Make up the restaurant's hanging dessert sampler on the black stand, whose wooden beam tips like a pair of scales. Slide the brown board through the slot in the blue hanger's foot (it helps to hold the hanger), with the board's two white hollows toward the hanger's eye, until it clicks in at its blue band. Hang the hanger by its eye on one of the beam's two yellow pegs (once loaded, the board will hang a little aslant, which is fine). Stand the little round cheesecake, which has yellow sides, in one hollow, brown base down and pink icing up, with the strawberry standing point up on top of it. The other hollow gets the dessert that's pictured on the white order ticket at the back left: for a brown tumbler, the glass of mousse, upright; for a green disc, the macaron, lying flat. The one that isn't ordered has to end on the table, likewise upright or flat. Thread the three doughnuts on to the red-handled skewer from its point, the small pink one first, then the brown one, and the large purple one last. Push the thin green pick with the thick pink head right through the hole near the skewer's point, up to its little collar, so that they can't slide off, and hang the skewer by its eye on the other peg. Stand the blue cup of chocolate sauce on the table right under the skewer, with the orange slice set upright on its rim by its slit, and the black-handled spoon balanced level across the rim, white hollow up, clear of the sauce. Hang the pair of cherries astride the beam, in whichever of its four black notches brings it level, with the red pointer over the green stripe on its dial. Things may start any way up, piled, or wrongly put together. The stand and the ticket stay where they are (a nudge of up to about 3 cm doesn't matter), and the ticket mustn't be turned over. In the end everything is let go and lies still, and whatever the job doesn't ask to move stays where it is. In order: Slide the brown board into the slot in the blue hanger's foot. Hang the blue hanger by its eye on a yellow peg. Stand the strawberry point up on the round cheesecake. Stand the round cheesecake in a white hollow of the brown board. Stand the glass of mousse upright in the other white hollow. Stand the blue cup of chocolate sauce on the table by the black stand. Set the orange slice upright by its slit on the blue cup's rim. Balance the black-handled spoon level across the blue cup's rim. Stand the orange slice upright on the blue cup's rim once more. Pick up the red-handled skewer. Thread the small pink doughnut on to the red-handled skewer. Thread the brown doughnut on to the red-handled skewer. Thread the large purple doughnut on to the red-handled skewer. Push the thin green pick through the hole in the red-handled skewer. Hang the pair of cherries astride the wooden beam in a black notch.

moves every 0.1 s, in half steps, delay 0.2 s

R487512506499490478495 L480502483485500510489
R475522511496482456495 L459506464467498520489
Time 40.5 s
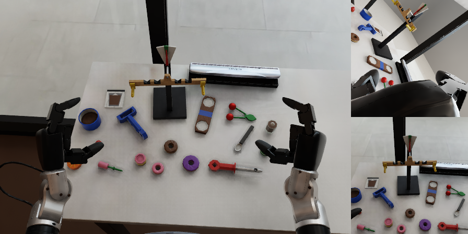C560 R549640330431511571538421549095e558642252 L452643330584505554467426559096e437644252

R463532515494472436492 L435502445450496531477
R458538517492470430493 L423496438441496537481
R455542518491468428489 L415494436437496540471
R456544516491468428492 L413494435437494540479
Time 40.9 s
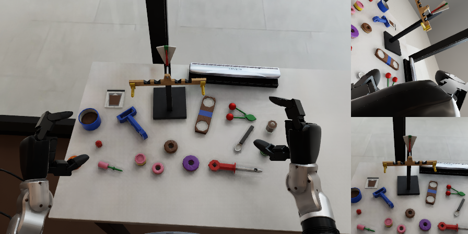C560 R546643332429526565517417553092e561641255 L445645323582524552474435571085e432640244

R459542515491468428489 L412494437437492540472
R460542516491470428492 L409494437439492541480
R462542517492470426489 L419492448448494537478
R463542520492472426492 L429492456457494530486
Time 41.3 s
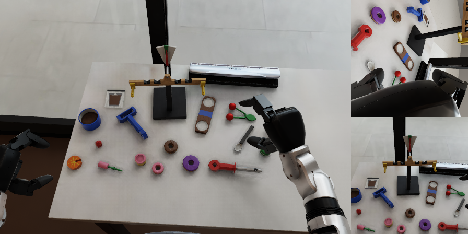C560 R537650335437562547466423554080e563636263 L429647308568566531487470594050e423621233

R464542518492472426490 L455490478477496519492
R464542518492472426493 L472490493491494511500
R466542519492472426489 L483492502500496504500
R463540520492472426492 L486494501
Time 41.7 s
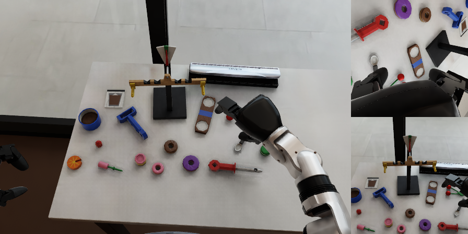C560 R529657338462586534427449546069e562633272 L420647301558581513489491599033e421612231

R467538517494474431490 L488494500
R470536515494474436493 L490494501
R485524510497484459495 L489494503
R497512505498494480500 L490494501
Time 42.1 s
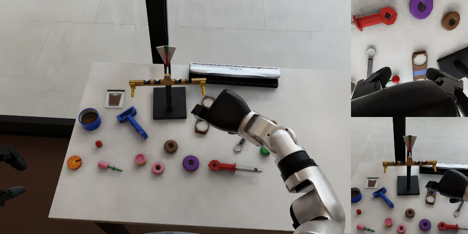C560 R522663341496596527406487532059e558629281 L420647301557581513489492599033e421612231

R504502505 L490494501
R500494507 L490494501
R500492507 L490494501
R499490506 L488494500
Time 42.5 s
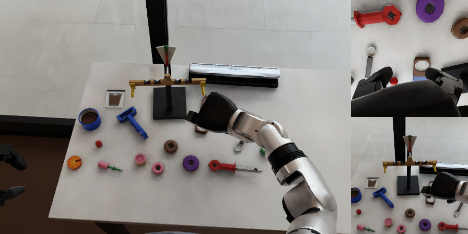C560 R521667341507597525404500528056e555628284 L420647301557581513489492599033e420612232

R498490508 L490496501
R498490508 L493498500
R498490508 L496500500
R499490509 L496500500
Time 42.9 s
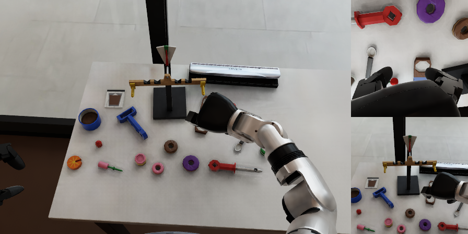C560 R521667341508597525404500528056e555628284 L419646301556581514488491599033e420612231

R498490508 L496500500
R499492506 L496500500
R499492506
R499492506
R499492506
R499492506
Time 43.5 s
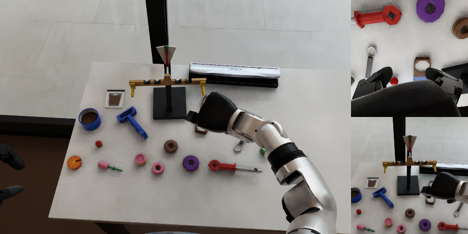C560 R521667341508597525404500528056e555628284 L419646301556581514488492599033e420612231

R499492506
R500492504
R500494504
R500494504
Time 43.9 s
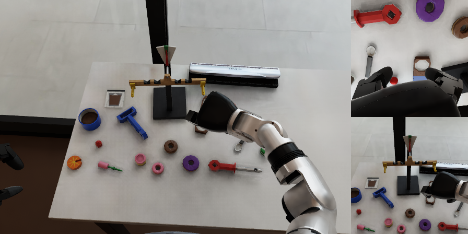C560 R521666341507596525404500528056e555628284 L418646301556581514488492599033e420612231

R501496503
hold
hold
R485506505
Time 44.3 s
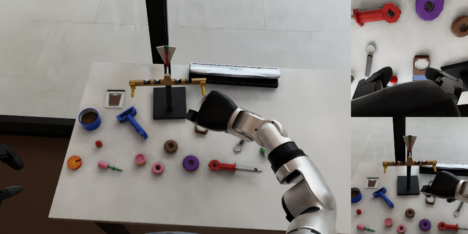C560 R521666342507596526404500528056e554628284 L418646301556581514488491599033e420612231

R473514507
R475514506
R484518507
R488518509
R486518508
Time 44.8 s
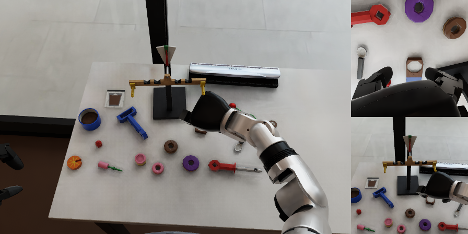C560 R517667342506596526404499528056e552629285 L418646301556581514488491599033e420612231

R491514507
R496514507
R499514509
R502516508
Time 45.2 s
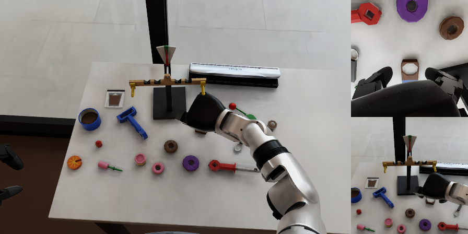C560 R515670344506596526404499528056e549629287 L418646301556581514488491599033e420612231

R502516508
R501514505
R501508503
R500504500
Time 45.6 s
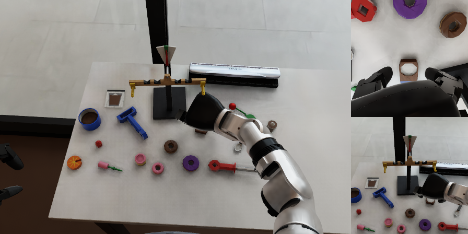C560 R515672345506596526404499529056e546628288 L418646301556581514488491599033e420612231

hold
hold
R498506499
R498510499
R500514500
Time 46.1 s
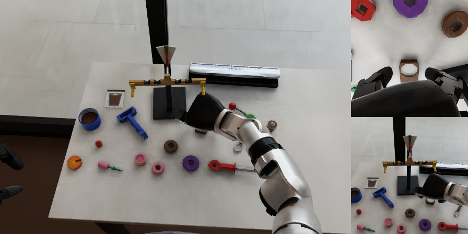C560 R515673346507596526404499529056e546628289 L418646301556581514488491599033e420612231

R502514501
R502510501
R502506501
R500500500
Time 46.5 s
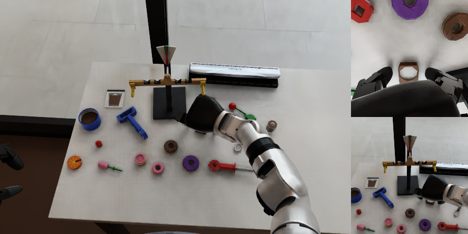C560 R515675346506596526404499528056e544628289 L418646301556581514488491599033e420612231

hold
hold
hold
hold
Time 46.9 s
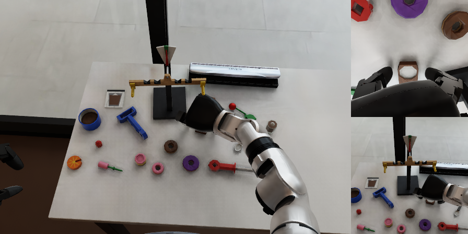C560 R515675346507596526404499528056e544628289 L418646301556581514488491599033e420612231

R500502500499500502460
R501502498499500502460
R501502498499500502460
R498498499502500501470
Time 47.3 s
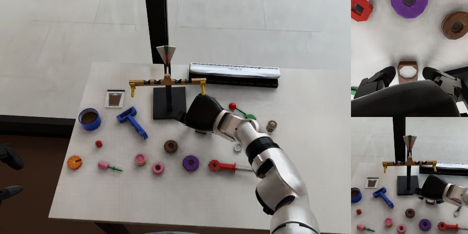C560 R515675346507596526404499528041e544628289 L418646301556581514488491599033e420612231

R498500499500500500470
R500500500500500500470
hold
hold
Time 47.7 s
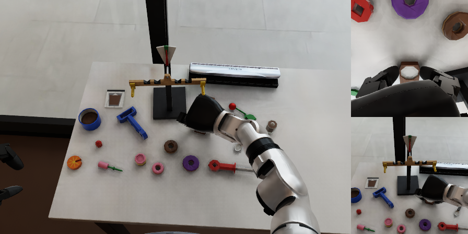C560 R515675346507596526404499528035e544628289 L418646301556581514488491599033e420612231

hold
Re508476514
Re508460521
R501504498
R499514490
